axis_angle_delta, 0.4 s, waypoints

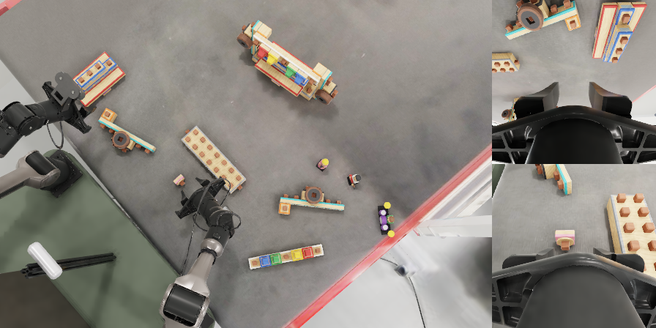R 277 -20 58, 2 72 -69, 100 -2 2, 50. L 222 320 222, 56 3 -83, 0 100 4, 44. Camera 304 -226 1498, 10 10 -99, 74 -68 0

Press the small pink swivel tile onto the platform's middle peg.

right position: -1.1 1.1 2.2; rotation: 0.90 0.19 0.39 4.3
left position: -1.1 2.3 -0.5; rotation: -0.09 -0.23 0.97 9.7; gripper: 4.5
